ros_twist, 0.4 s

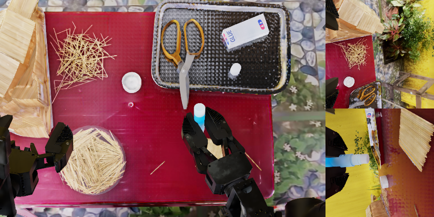R 392 -68 108, 87 40 -27, -38 92 14, 15. L 367 226 236, 78 -13 -61, -16 -99 1, 82. Camera 175 4 1108, 23 0 -97, -1 -100 0

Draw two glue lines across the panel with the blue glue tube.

right_twist: {linear: {x: -0.010, y: -0.011, z: -0.003}, angular: {x: -0.23, y: -0.09, z: 0.05}}
right_gripper: {position: 0.000}
left_twist: {linear: {x: 0.000, y: 0.000, z: 0.000}, angular: {x: 0.00, y: 0.00, z: 0.00}}
left_gripper: {position: 0.082}
